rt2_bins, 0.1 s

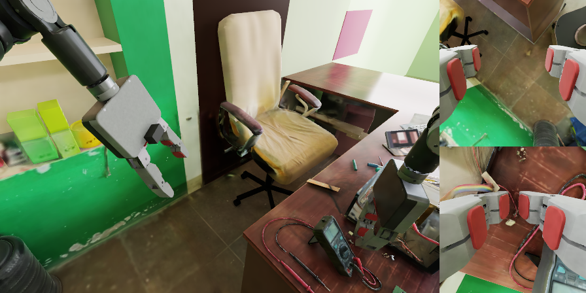R 420 -420 19, 1 1 -100, -91 42 -1, 22. L 501 125 215, 18 -33 -93, -93 24 -27, 106. Base. Camera 73 2 607, 82 0 -58, 0 -100 0

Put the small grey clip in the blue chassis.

0 129 131 126 128 128 129 205 128 128 128 128 128 128 0 128 128 128
